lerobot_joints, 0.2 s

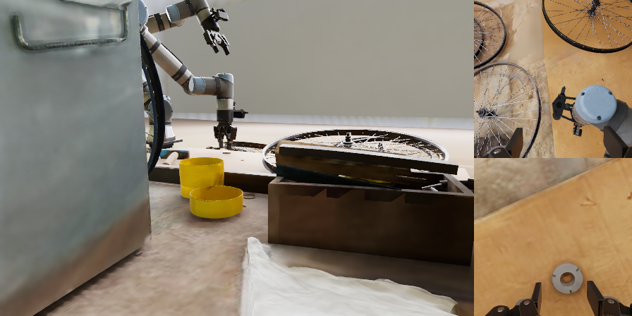R joints -33 -116 -106 -50 88 -15, 429 179 27, 1 -4 -100, 95 -32 2, 54. L joints -45 -52 -110 -87 69 42, 371 268 450, 49 -1 -87, -4 -100 0, 88. Camera 1226 -1097 251, -49 85 -18, 87 50 -1
{"right_j1.pos": -32.9, "right_j2.pos": -116.4, "right_j3.pos": -105.7, "right_j4.pos": -49.7, "right_j5.pos": 88.3, "right_j6.pos": -14.7, "right_grip.pos": 62, "left_j1.pos": -45.4, "left_j2.pos": -52.1, "left_j3.pos": -110.0, "left_j4.pos": -86.6, "left_j5.pos": 69.4, "left_j6.pos": 42.2, "left_grip.pos": 100}

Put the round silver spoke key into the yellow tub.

{"right_j1.pos": -33.5, "right_j2.pos": -118.6, "right_j3.pos": -104.7, "right_j4.pos": -48.5, "right_j5.pos": 89.0, "right_j6.pos": -14.8, "right_grip.pos": 62, "left_j1.pos": -45.4, "left_j2.pos": -52.1, "left_j3.pos": -110.0, "left_j4.pos": -86.6, "left_j5.pos": 69.4, "left_j6.pos": 42.2, "left_grip.pos": 100}
